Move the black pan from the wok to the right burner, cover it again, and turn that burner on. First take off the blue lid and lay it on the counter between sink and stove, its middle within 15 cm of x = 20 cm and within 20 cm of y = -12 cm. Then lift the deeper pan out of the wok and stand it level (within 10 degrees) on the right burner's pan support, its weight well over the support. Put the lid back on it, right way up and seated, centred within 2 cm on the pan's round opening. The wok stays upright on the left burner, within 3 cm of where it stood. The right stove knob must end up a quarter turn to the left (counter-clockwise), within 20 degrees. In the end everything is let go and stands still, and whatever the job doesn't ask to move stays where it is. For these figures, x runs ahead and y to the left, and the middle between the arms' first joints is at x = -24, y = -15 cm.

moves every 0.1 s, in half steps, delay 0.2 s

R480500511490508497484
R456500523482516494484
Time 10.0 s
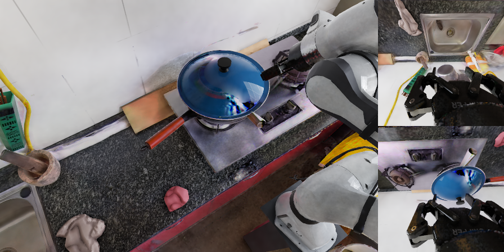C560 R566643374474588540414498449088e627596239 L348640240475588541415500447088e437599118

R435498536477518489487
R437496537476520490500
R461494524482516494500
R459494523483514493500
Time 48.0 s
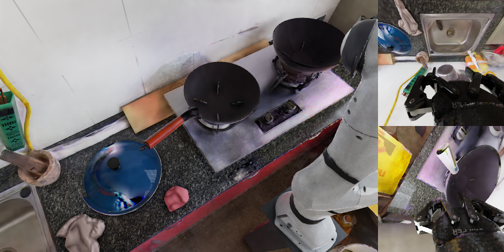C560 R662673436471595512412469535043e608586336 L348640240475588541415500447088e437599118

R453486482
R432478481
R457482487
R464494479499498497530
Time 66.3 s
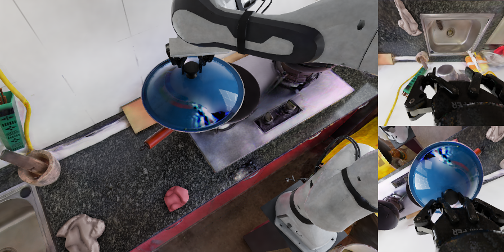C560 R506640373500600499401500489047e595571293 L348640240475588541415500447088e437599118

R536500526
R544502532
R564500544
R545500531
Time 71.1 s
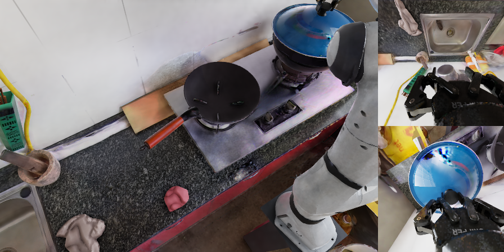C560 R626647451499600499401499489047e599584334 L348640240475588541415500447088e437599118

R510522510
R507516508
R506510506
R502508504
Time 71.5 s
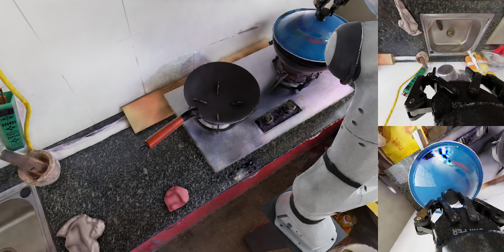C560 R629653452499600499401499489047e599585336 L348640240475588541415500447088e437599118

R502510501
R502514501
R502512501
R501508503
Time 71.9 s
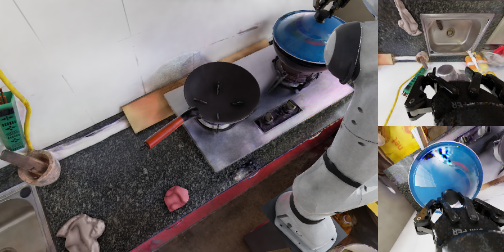C560 R629656453499600499401499489047e599585337 L348640240475588541415500447088e437599118

R502506501
R502506501
R502506501
R500504500
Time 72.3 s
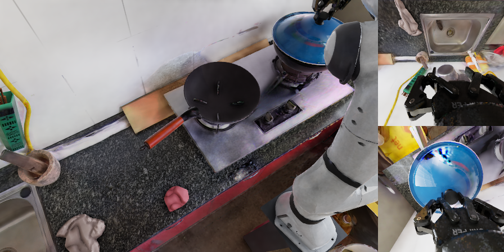C560 R630657453499600500401499489047e599585337 L348640240475588541415500447088e437599118

R500504500
R500504500
R500504500
hold
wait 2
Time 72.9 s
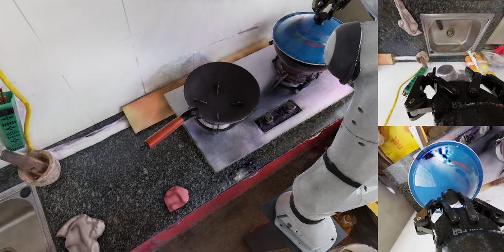C560 R630658453499600500401499489047e599585337 L348640240475588541415500447088e437599118

R500502500499500497521
R500500500499500497521
R502500501500500500521
R503498502500500500514
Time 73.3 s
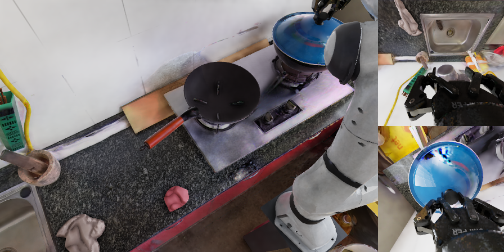C560 R629658453500600500401500489050e599585337 L348640240475588541415500447088e437599118

R496470491500504500505
R487444479500510500500
R479456453500522500500
R477490436500530500500
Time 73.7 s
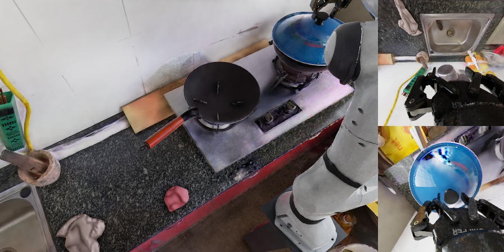C560 R629655452500600500400500491067e599584335 L348640240475588541415500447088e437599118

R478516450499522497500
R478512455501522498500
R478506446501530498500
R481508450501522498500
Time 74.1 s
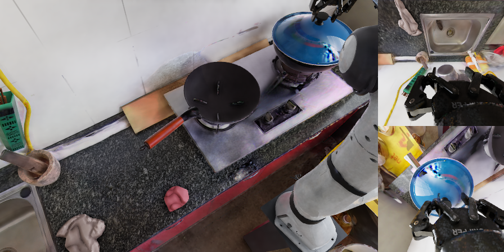C560 R624652441500600500400500510067e600578323 L348640240475588541415500447088e437599118

R479506449501522498500
R477510448500530500500
R479508453501522498500
R478504450501522498500
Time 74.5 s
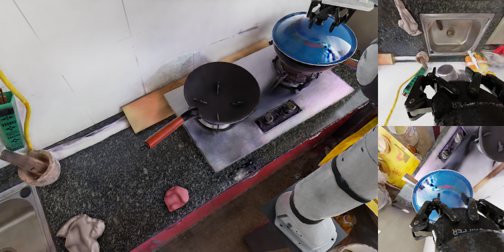C560 R620653431500600499404500529067e602574313 L348640240475588541415500447088e437599118

R477508445500528500500
R477510452500522500500
R480506451501522498500
R478510446499528497500
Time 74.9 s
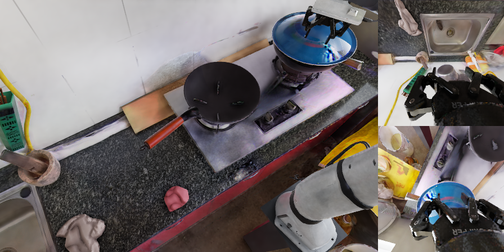C560 R614655420499600499411500546067e606572301 L348640240475588541415500447088e437599118

R478510450501522498500
R483514453503522499500
R485524450501528498500
R480526451501522498500
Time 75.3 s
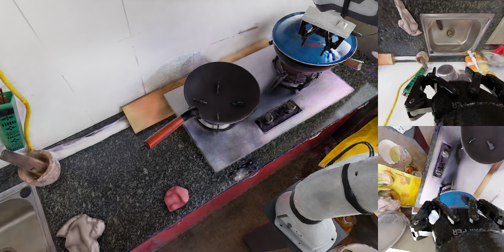C560 R610657409499600499421500562067e609571291 L348640240475588541415500447088e437599118

R484532456501518498500
R494546459500520500500
R492558458501520498500
R494534474503510499500
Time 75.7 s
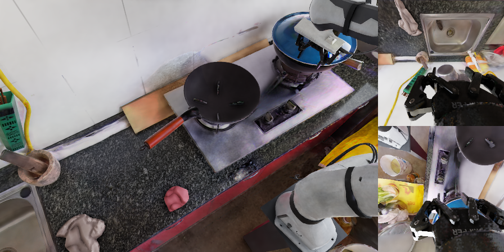C560 R606664399499600499433500574067e611572283 L348640240475588541415500447088e437599118

R503534483503504499500
R507550488501506498500
R505576484501506498500
R502548492
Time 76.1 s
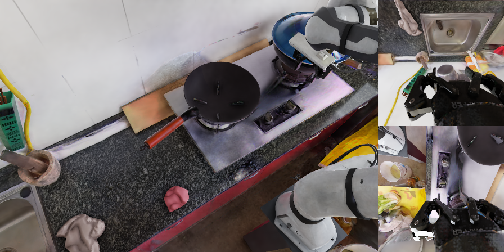C560 R605673394499600499439500579067e611573279 L348640240475588541415500447088e437599118

R507540495
R511548497
R511564497
R509552501
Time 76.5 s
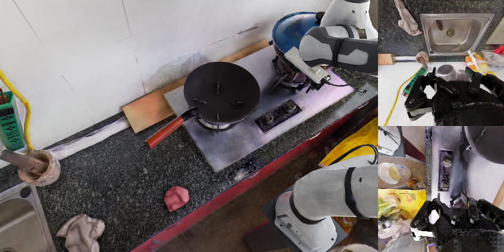C560 R606684391500600500440500580067e611572281 L348640240475588541415500447088e437599118

R507532500
R506526497
R505524499
R503520502
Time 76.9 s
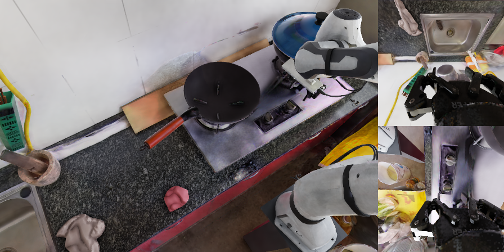C560 R607694391500600500440500580067e610572286 L348640240475588541415500447088e437599118

R503514502
R504514500
R503514499
R502514501
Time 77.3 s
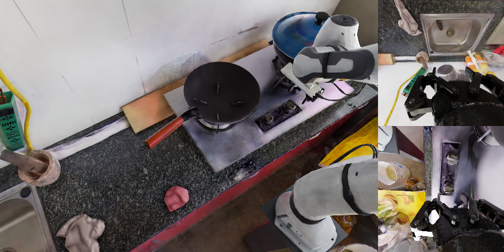C560 R608698390500600500440500580067e609571288 L348640240475588541415500447088e437599118

R502512501
R502506501
hold
hold
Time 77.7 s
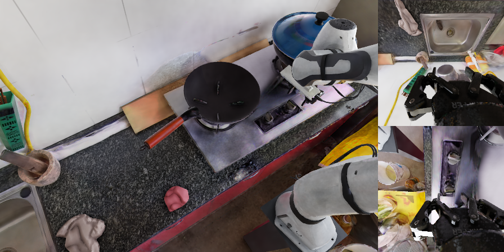C560 R608701390500600500440500580067e609571290 L348640240475588541415500447088e437599118

hold
R501518503
R498536503
R498536503
R495526504
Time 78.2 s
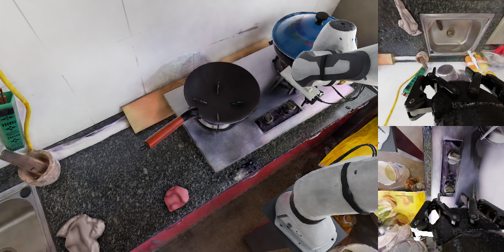C560 R608703390500600500440500580067e608571291 L348640240475588541415500447088e437599118

R498518503
R499522502
R499520502
R497514501
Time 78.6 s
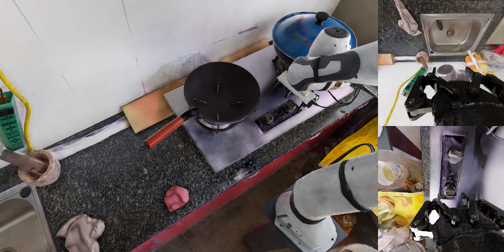C560 R608709391500600500440500580067e607571297 L348640240475588541415500447088e437599118

R497508501
R497512501
R499514502
R500512500
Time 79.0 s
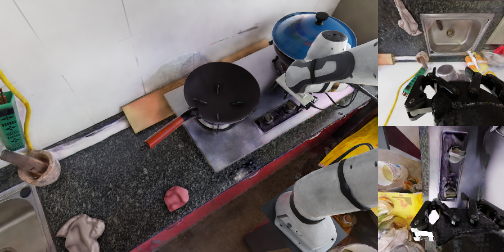C560 R608711391500600500440500580067e606572300 L348640240475588541415500447088e437599118

R500506500500500500460
R498502499500500500460
R498502499500500500460
R498502499500500500460
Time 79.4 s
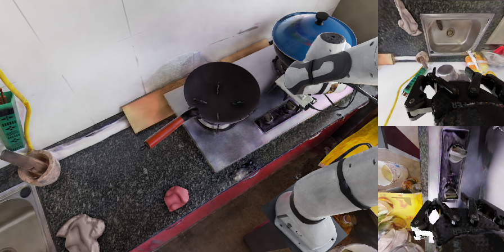C560 R608713391500600500440500580060e605572302 L348640240475588541415500447088e437599118

R500502500500500500460
R501504498498502499460
R501504498498486499460
R501504498498472499460
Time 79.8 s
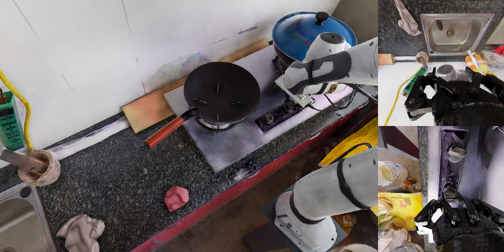C560 R608713391500600500440500580043e605572302 L348640240475588541415500447088e437599118

R501504498500450500490
R501504498500432500490
R501504498500416500490
R501504498500404500490
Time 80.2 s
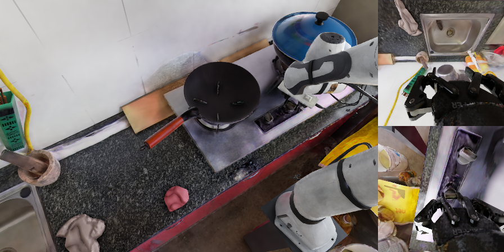C560 R608713391500600500419500559043e605572302 L348640240475588541415500447088e437599118

R498504499500402500490
R498504499500404500490
R498504499500414500490
R497504498500424500490
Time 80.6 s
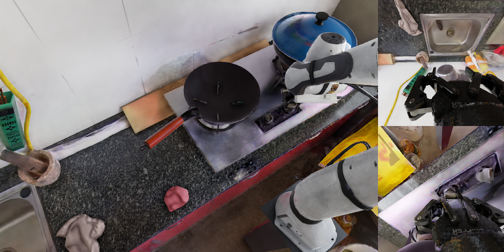C560 R608713391500600500400500491043e606572302 L348640240475588541415500447088e437599118

R496504500500446500490
R496504500500464500490
R494504499500482500490
R494504499
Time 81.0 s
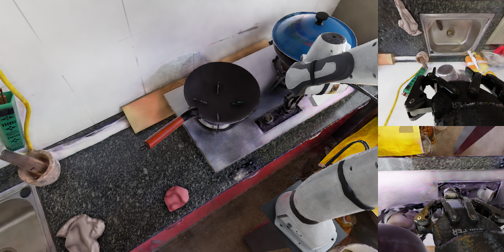C560 R608713391500600500417500445043e606572302 L348640240475588541415500447088e437599118

R494504499
R494504499
R494504499
R494504499
R494504499
R494504499
R494502499500500500524
R494502499500500500524
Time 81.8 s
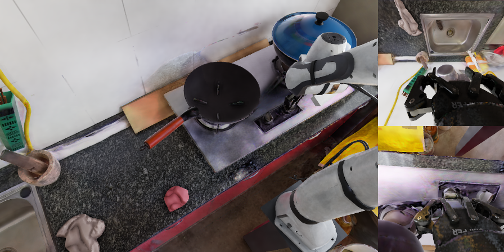C560 R608713391500600500419500441043e607572302 L348640240475588541415500447088e437599118

R494502499500500500524
R497500501500500500518
R502466501500500500509
R504434498
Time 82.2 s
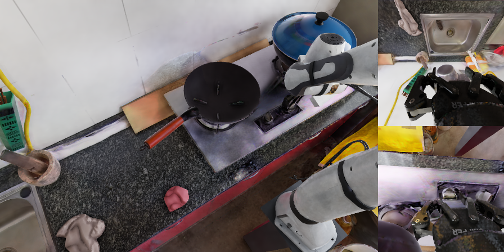C560 R607714391500600500419500441063e607572300 L348640240475588541415500447088e437599118

R509402484
R516398472
R516412472
R516424477
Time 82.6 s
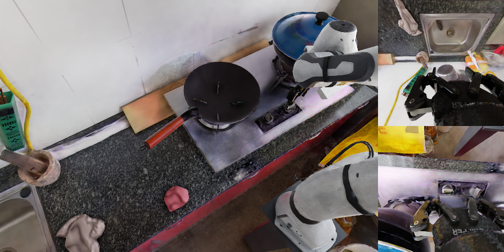C560 R608700389500600500419500441067e612572289 L348640240475588541415500447088e437599118

R510462487
R503488495
R500506500
hold
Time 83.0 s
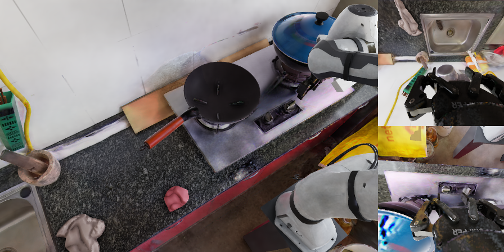C560 R611687385500600500419499441067e616574275 L348640240475588541415500447088e437599118

hold
hold
hold
hold
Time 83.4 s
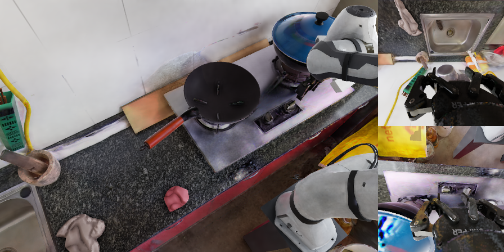C560 R611688386500600499420500441067e616574276 L348640240475588541415500447088e437599118

hold
hold
hold
hold
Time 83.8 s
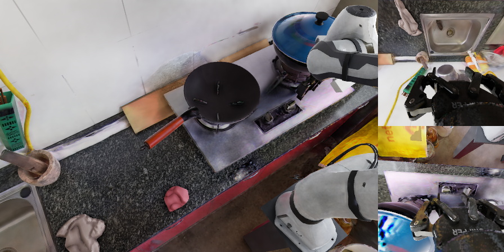C560 R611687386500600500420500441067e616574276 L348640240475588541415500447088e437599118

hold
hold
hold
hold
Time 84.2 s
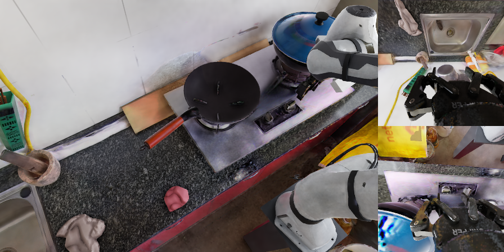C560 R611687386500600500420500441067e616574276 L348640240475588541415500447088e437599118

done
